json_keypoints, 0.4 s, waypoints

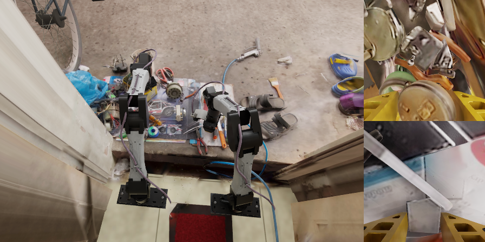R 370 -84 12, -1 0 -100, 97 -26 -1, 29. L 551 277 66, 35 16 -92, 60 -80 9, 49. Camera -132 33 924, 50 3 -87, 9 -100 2
{"right": {"points": [371.9, -83.6, 132.2, 346.9, -77.8, 12.5, 393.7, -90.4, 11.9]}, "left": {"points": [509.3, 257.6, 176.8, 571.7, 249.4, 68.9, 530.5, 304.1, 62.9]}}

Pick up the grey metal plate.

{"right": {"points": [372.8, -82.6, 134.1, 361.4, -80.6, 14.3, 380.7, -85.7, 14.0]}, "left": {"points": [509.3, 257.6, 176.9, 575.3, 244.5, 69.6, 526.8, 309.0, 62.4]}}
